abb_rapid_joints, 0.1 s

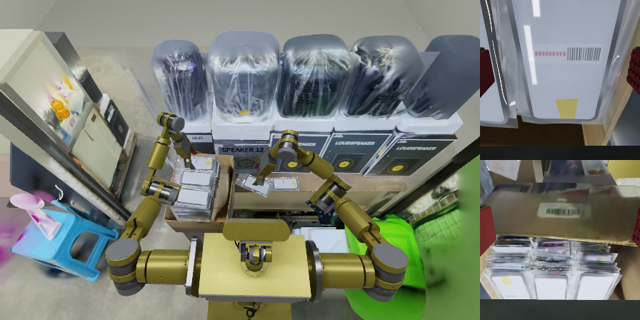R joints -30 102 -143 86 54 -104 -11, 451 -15 364, 2 35 -94, -100 4 -1, 83. L joints -148 -91 112 -64 -33 114 -120, 580 310 284, -1 -21 -98, 100 2 -2, 83. Camera -128 23 1432, 53 3 -85, 2 -100 -2
T_ROB_R: MoveAbsJ [-29.7,102.4,-143.1,85.6,54.1,-104.3,-10.6], vmax, fine, tool0;
T_ROB_R: g_MoveTo 83.0;
T_ROB_L: MoveAbsJ [-148.1,-91.2,111.6,-64.3,-32.7,114.2,-120.1], vmax, fine, tool0;
T_ROB_L: g_MoveTo 83.0;

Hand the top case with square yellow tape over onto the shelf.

T_ROB_L: MoveAbsJ [-148.1,-90.8,111.9,-64.4,-32.6,113.7,-119.7], vmax, fine, tool0;
